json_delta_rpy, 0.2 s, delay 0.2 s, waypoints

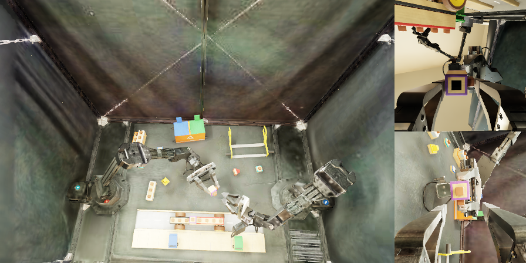R -35 -107 183, 48 84 -24, 34 8 94, 47. L 7 -58 163, -82 -57 3, 57 -82 -10, 42. Camera -224 7 1240, 44 1 -90, 3 -100 0

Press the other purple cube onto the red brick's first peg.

{"right": {"position": {"x": 10.2, "y": 21.8, "z": -7.6}, "rotation": {"roll": 0.1, "pitch": -0.6, "yaw": -0.6}, "grip": 0.86}, "left": {"position": {"x": 4.7, "y": 1.8, "z": 12.5}, "rotation": {"roll": -1.5, "pitch": 4.2, "yaw": 1.0}, "grip": 0.00}}
